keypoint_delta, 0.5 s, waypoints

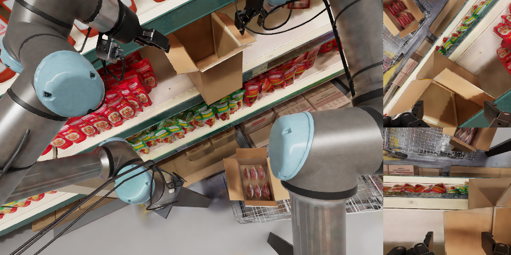R 113 515 637, -10 98 18, -91 -2 -41, 71. L -188 350 436, 21 89 41, -88 -2 48, 87. Camera 771, -21 89 41, 97 23 0

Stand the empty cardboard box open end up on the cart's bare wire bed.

R453512487499497500522504510
